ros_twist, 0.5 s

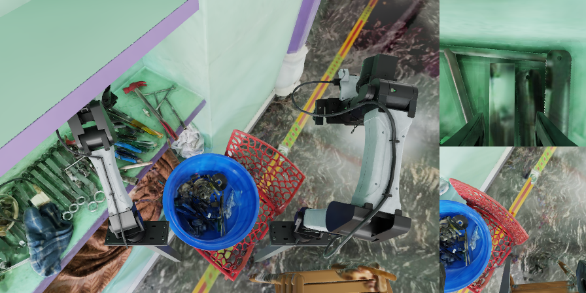R 273 -325 306, 47 0 -88, -1 -100 -1, 98. L 493 495 41, 14 38 -92, 86 -50 -7, 39. Camera -146 6 868, 49 -1 -87, 0 -100 1

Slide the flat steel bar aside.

right_twist: {linear: {x: 0.000, y: 0.000, z: 0.000}, angular: {x: 0.00, y: 0.00, z: 0.00}}
right_gripper: {position: 0.098}
left_twist: {linear: {x: 0.010, y: -0.001, z: 0.017}, angular: {x: 0.00, y: -0.02, z: -0.01}}
left_gripper: {position: 0.039}
